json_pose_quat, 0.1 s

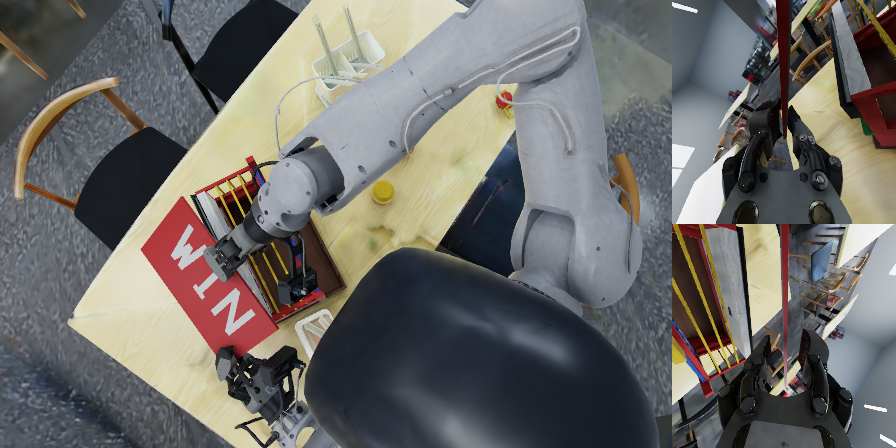R 386 42 331, 24 67 -70, 16 68 71, 40. L 310 168 227, 99 -13 -7, -14 -68 -72, 5. Camera 196 -3 1179, 10 -13 -99, -80 -60 0
{"right": {"position": [0.386, 0.042, 0.331], "rotation": [0.080, 0.120, 0.914, 0.379], "gripper": 0.040}, "left": {"position": [0.310, 0.168, 0.227], "rotation": [0.225, -0.655, 0.327, -0.643], "gripper": 0.005}}

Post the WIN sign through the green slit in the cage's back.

{"right": {"position": [0.387, 0.047, 0.326], "rotation": [0.078, 0.119, 0.914, 0.380]}, "left": {"position": [0.310, 0.169, 0.227], "rotation": [0.225, -0.655, 0.328, -0.643], "gripper": 0.000}}
